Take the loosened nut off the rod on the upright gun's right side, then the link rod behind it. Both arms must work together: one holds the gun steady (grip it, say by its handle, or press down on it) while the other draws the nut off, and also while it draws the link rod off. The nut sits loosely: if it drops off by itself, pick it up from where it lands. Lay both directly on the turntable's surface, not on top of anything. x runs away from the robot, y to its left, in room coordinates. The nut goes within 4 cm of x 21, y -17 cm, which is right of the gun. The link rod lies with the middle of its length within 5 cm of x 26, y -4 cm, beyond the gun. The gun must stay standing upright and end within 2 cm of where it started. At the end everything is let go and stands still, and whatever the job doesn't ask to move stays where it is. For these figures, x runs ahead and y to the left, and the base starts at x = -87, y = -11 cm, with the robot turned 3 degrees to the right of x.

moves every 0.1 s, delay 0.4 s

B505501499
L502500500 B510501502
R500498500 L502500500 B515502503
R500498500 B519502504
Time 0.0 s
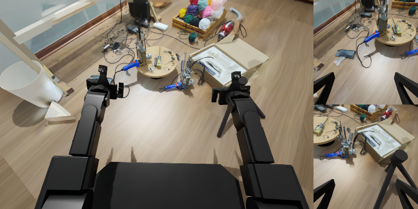C560 R576633348509554584599486498099e579608230 L442628353495550586599516496100e431608235

R500498500 B520503504
B521503505
B520504505
B521504504
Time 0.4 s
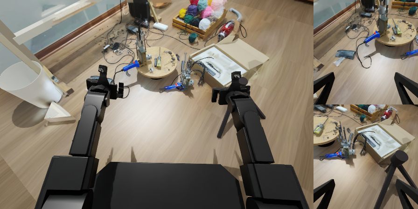C560 R576633348509554584599486498099e579608230 L442628353495550586599516496100e431608235

B520504505
B521504505
B521503504
B521503504
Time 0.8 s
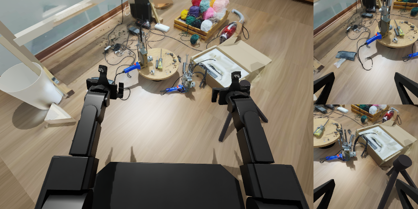C560 R576633348509554584599486498099e579608230 L442628353495550586599516496100e431608235

B521503504
B520504505
B520504505
B520504505
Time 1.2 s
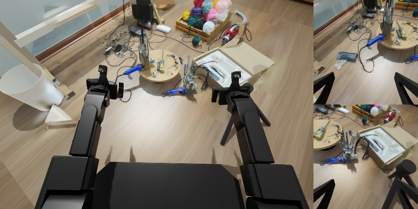C560 R576633348509554584599486498099e579608230 L442628353495550586599516496100e431608235

B520504505
B521504505
B521504505
B521504504
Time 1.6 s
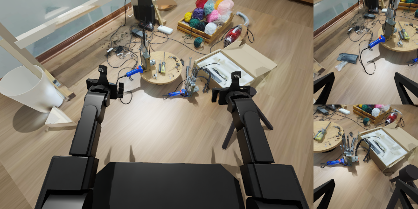C560 R576633348509554584599486498099e579608230 L442628353495550586599516496100e431608235

B521503504
B520503504
B520503505
B520504505
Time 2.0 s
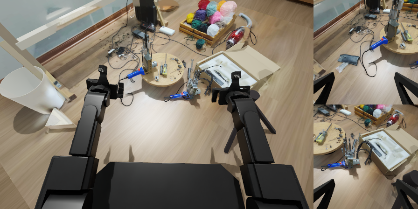C560 R576633348509554584599486498099e579608230 L442628353495550586599516496100e432608235

B520504505
B521504505
B521504504
B521504504
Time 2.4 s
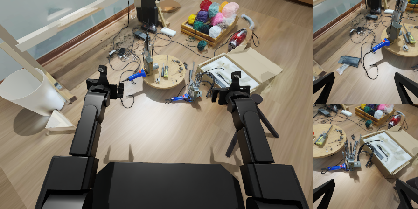C560 R576633348509554584599486498099e579608230 L442628353495550586599516496100e431608235

B521503505
B520503505
B520503505
B520504505
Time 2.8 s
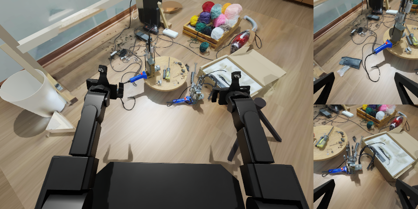C560 R576633348509554584599486498099e579608230 L442628353495550586599516496100e431608235

B521504504
B521504504
B521504504
B521504505
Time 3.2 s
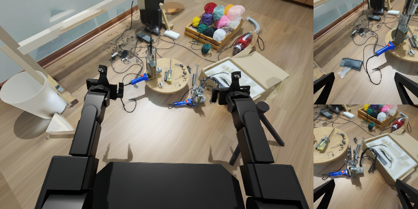C560 R576633348509554584599486498099e579608230 L442628353495550586599516496100e431608235

B521504505
B520503505
B520503505
B520503505
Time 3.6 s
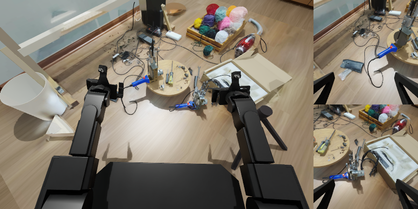C560 R576633348509554584599486498099e579608230 L442628353495550586599516496100e431608235

B521504504
B521504504
B521504505
B521504505
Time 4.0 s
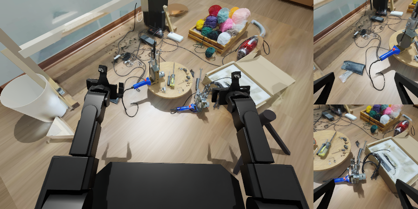C560 R576633348509554584599486498099e579608230 L442628353495550586599516496100e431608235

B521504505
B520503505
B520503504
B520503504
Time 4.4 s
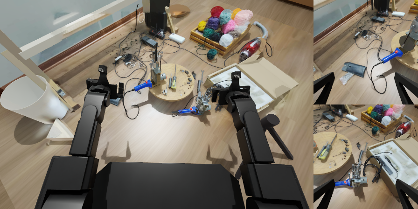C560 R576633348509554584599486498099e579608230 L442628353495550586599516496100e431608235

B521504504
B521504505
B521504505
B521504505
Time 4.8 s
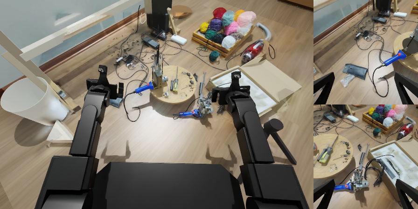C560 R576633348509554584599486498099e579608230 L442628353495550586599516496100e431608235

B521504505
B521503505
B521503504
B520503504
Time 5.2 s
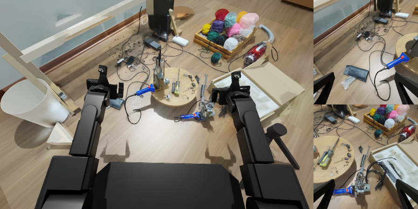C560 R576633348509554584599486498099e579608230 L442628353495550586599516496100e431608235

B520504504
B520504505
B521504505
B521504505
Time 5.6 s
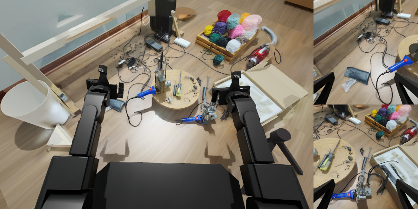C560 R576633348509554584599486498099e579608230 L442628353495550586599516496100e431608235

B521503505
B521503504
B521503504
B521504504
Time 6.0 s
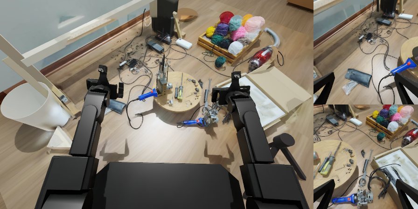C560 R576633348509554584599486498099e579608230 L442628353495550586599516496100e432608235

B521504505
B520504505
B520504505
B520503505
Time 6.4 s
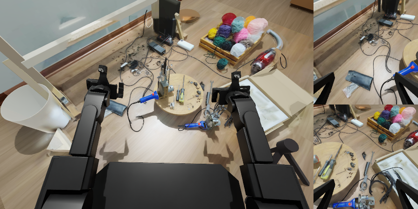C560 R576633348509554584599486498099e579608230 L442628353495550586599516496100e431608235

B521503505
B521503504
B521504504
B521504504
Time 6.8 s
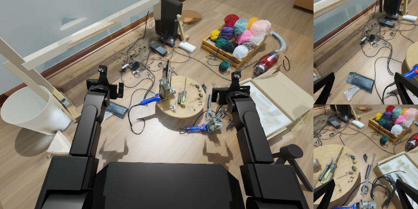C560 R576633348509554584599486498099e579608230 L442628353495550586599516496100e432608235

B521504505
B521504505
B521503505
B521503505
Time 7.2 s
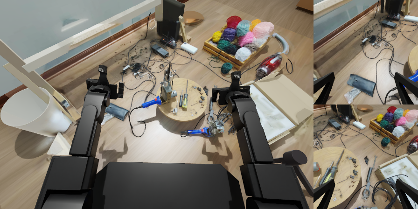C560 R576633348509554584599486498099e579608230 L442628353495550586599516496100e431608235

B520503504
B520503504
B520504505
B521504505
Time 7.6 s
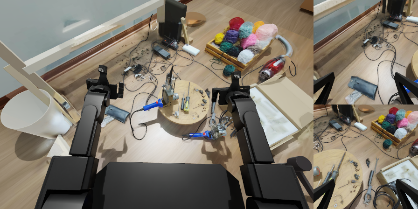C560 R576633348509554584599486498099e579608230 L442628353495550586599516496100e431608235

B521504505
B521504505
B521503504
B521503504
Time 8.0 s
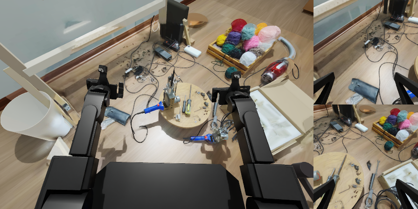C560 R576633348509554584599486498099e579608230 L442628353495550586599516496100e431608235

B521503504
B521503504
B521504505
B521504505
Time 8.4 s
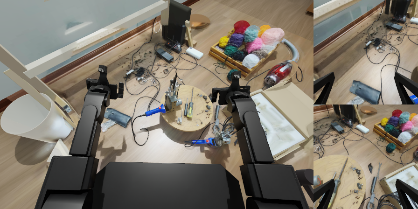C560 R576633348509554584599486498099e579608230 L442628353495550586599516496100e431608235

B520504505
B520504505
B520503504
B521503505
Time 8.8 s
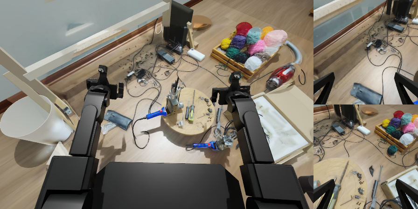C560 R576633348509554584599486498099e579608230 L442628353495550586599516496100e431608235

B521503505
B521503505
B521504505
B521504504
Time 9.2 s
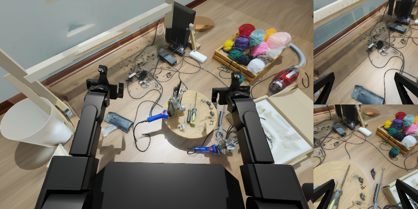C560 R576633348509554584599486498099e579608230 L442628353495550586599516496100e431608235

B521504504
B521503504
B521503505
B521503505
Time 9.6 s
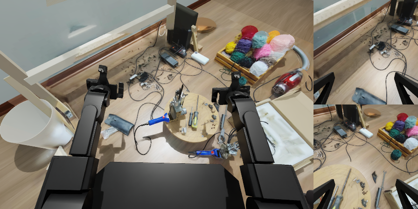C560 R576633348509554584599486498099e579608230 L442628353495550586599516496100e432608235

B521503505
B521504505
B521504504
B520504504
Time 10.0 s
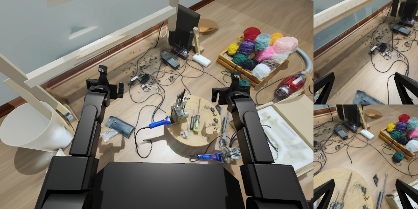C560 R576633348509554584599486498099e579608230 L442628353495550586599516496100e431608235

B520503504
B520503505
B516503504
B511502502
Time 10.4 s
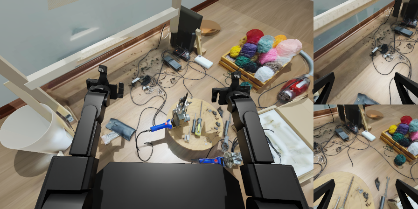C560 R576633348509554584599486498099e579608230 L442628353495550586599516496100e432608235

B506502501
hold
hold
hold
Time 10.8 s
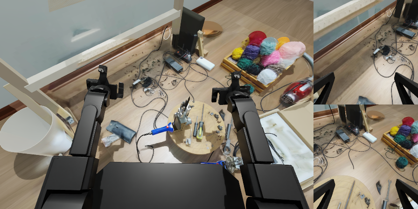C560 R576633348509554584599486498099e579608230 L442628353495550586599516496100e432608235

R495498497499493498494 L510508493497507501500
R491497494499485496494 L521516485494514502500
R498497494500489497500 L515515486495510502500
R500498491499490496494 L512514486495510503500
R490499489498485496494 L521514485493514503500
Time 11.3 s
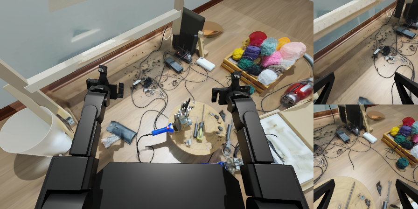C560 R575633348508554584599486500098e580608230 L443629353496551586599516495100e431608235

R493498491499489497500 L515512487495510503500
R498497491499489496493 L515513486496510502500
R490497490499484496493 L521516484494515503500
R496497492500489496500 L515513487495511502500
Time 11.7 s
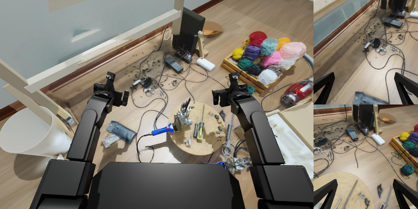C560 R572632346495555583597482518089e587606229 L451635347509558581596517477100e428608233

R497497493499489497494 L513514487495510502494
R488497491498484497494 L519518483493514503494
R496496495500489496500 L514517486494510503500
R497492498501489496494 L513517487494510503500
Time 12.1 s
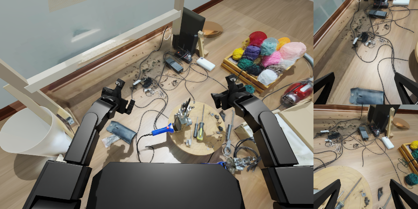C560 R569632344483557580591478535080e594603229 L458640342521564574589518459100e424606232

R489492496500484496494 L519520484492514503500
R495491499501489497500 L513516489494510502500
R497491500501490497494 L512514492495509503500
R490494495499485496494 L517514490494514503500
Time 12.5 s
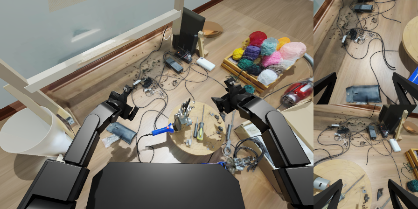C560 R566633340471560574582476551073e601599229 L465645336530569566581518444093e421605233

R495494499500489497500 L514511494496511502500
R498492501501489497494 L511512495495509503496
R493494495499485496493 L516517490494513504500
R496495499499490496500 L514512494496510503500
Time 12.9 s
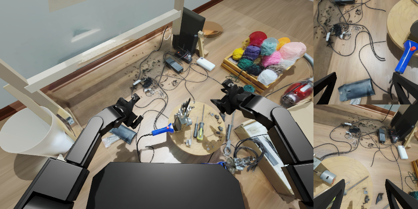C560 R562632337460563567570473566064e606595232 L473653328538576552569514429093e420605234

R498495501500490497494 L513513493495510503500
R493498495499485497494 L518516489494514503500
R500499498499490496500 L513513495496510503500
R501498500499490495494 L512515496495510504500
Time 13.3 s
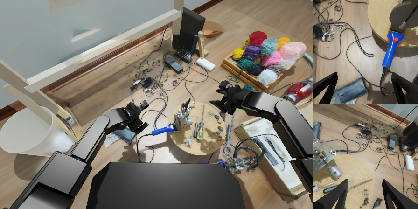C560 R559629335451565559555471578055e611591237 L480659322543581539556510418089e420604239

R496499495498485495494 L519519492493515504500
R499498500500490496500 L517513498496510502500
R501497501500490495494 L514514502498505501494
R497500494498485494494 L512520500498505502494
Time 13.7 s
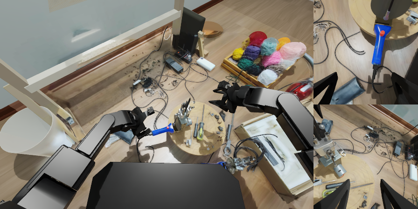C560 R555628332444567549540470587048e614587241 L485665316545586526542505409089e421603244

R495497496499483494490 L515525502498503502495
R496495497500483494493 L518524505
R496498496499483494491 L515525506
R495499496498483494494 L512527507
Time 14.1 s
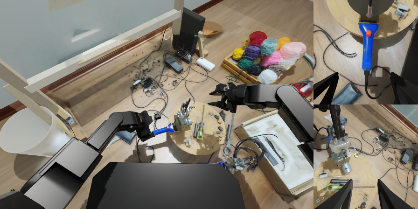C560 R552628329438571535520471593039e616583247 L491672313546588515530501404085e424603250

R496499498499484494491 L511526509
R496500500499486495494 L510523508
R498501500499490496500e501481522 L506517506
R496505501500496498500e500488514 L501508505
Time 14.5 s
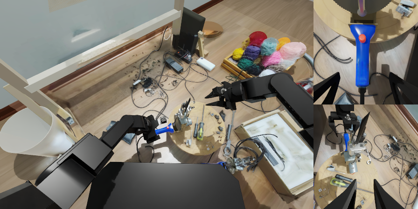C560 R548627325436575517492472596026e617578257 L498682313546588514528500404081e432603256

R497508500 L498502505
R496509498 L498498507
R495508499 L499497507
R494509499 L499497507
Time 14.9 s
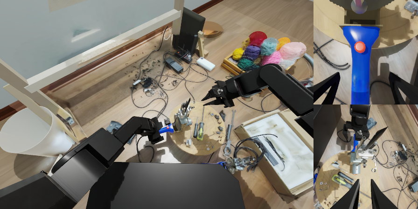C560 R544627324438578505474473593018e616573265 L502691313546588513528499404081e439602262

R493510498 L499498506
R495511498 L500499503
R496511498e497500504
R496511497e498499504
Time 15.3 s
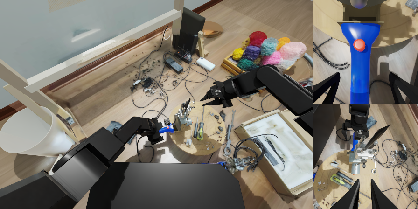C560 R544628325439579506474472592018e616572266 L502691314546588513528499404081e439602262

R498506497
hold
R500499502
R500500502
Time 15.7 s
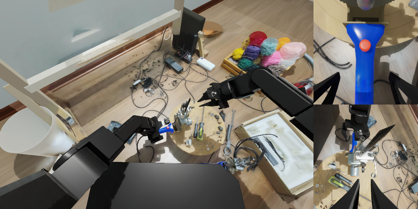C560 R542631325439579506474473593018e615573267 L501691315545588513528500404081e439602263

R500499502
R501500502
R500499502
R500499502
hold
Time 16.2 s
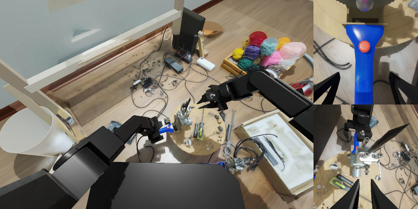C560 R541632324439579505473474593018e615573268 L501691315545588513528500404081e439602263

hold
hold
hold
R495503499 L499498501500500500492
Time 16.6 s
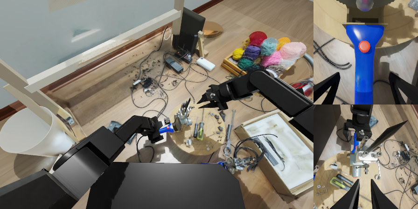C560 R541632324439579505474474593018e614573268 L501691315545588513528500404081e439602263

R493506499 L498497500500500500492
R492506498 L497496501500500500485
R496507497 L498497501500500499485
R498508497 L500497501500500499485
R498509497 L500497501500500499485
R497509496 L499497502501499499485
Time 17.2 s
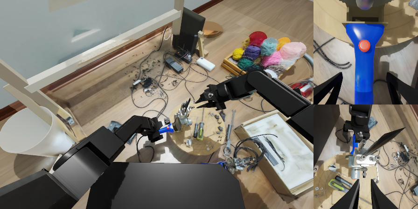C560 R539633325438578505474473593018e613573268 L501691315544589513528500404070e439602263

R497509496 L499497502501499500485
R497509496 L502497501500500499485
R499508496 L503498499500500499485
R500506495 L500499500500500499485
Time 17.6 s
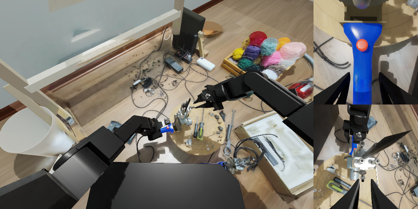C560 R538634325438579506474473593018e612574269 L501691314545589512527499404044e439602263

R501505496 L501499500500500499485
R501504495 L502499499500500499492
R501504496 L501499499500500500492
R501504495 L501499499500500500492
